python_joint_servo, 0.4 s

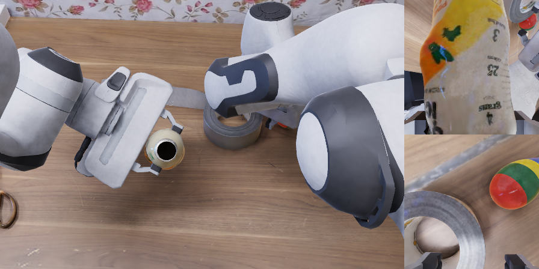R joints 9 43 4 -98 -4 140 90, 651 -111 74, -1 0 -100, -50 -86 1, 58. L joints -5 21 3 -125 -66 102 41, 476 61 198, -26 -87 -41, 77 -44 46, 66. Camera 26 -19 863, 59 2 -81, 4 -100 0
right.servo_j([0.153, 0.743, 0.070, -1.717, -0.075, 2.448, 1.568])
right.gripper.move(0.058)
left.servo_j([-0.091, 0.362, 0.050, -2.177, -1.148, 1.775, 0.721])
left.gripper.move(0.066)

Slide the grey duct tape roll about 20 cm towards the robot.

right.servo_j([0.157, 0.786, 0.065, -1.703, -0.077, 2.482, 1.569])
left.gripper.move(0.060)
